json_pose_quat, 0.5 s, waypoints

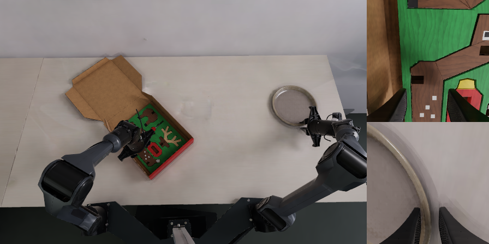R 352 -542 19, 41 8 -91, -90 -10 -42, 18. L 256 159 40, 0 0 -100, 66 -75 1, 42. Camera 7 -11 956, 37 -1 -93, -2 -100 0
{"right": {"position": [0.352, -0.542, 0.019], "rotation": [0.173, -0.729, 0.649, -0.130], "gripper": 0.018}, "left": {"position": [0.256, 0.159, 0.040], "rotation": [0.002, 0.936, 0.351, 0.001], "gripper": 0.042}}

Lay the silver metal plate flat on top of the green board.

{"right": {"position": [0.355, -0.542, 0.017], "rotation": [0.167, -0.741, 0.636, -0.139]}, "left": {"position": [0.255, 0.158, 0.039], "rotation": [-0.004, 0.937, 0.349, -0.001], "gripper": 0.041}}
